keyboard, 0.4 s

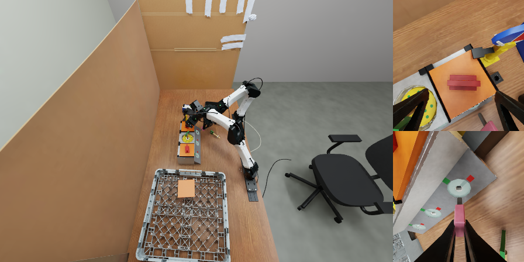R 68 969 774, -51 82 -26, 55 54 64, 11. L -54 874 761, -50 81 30, 50 -1 87, 88. Camera 1060, 0 79 61, 100 0 0

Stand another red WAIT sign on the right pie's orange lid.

R> x11 L> d17 r35 s30 i1 q1 j1 z2
